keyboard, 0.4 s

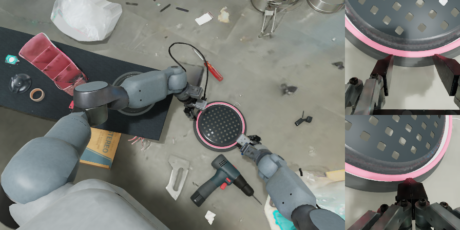R 327 1170 312, -8 79 61, 53 -49 70, 0. L 119 1169 413, 37 91 -16, -40 0 -92, 50. Camera 1039, 0 94 33, 100 0 0

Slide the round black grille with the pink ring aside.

R> r1 w1
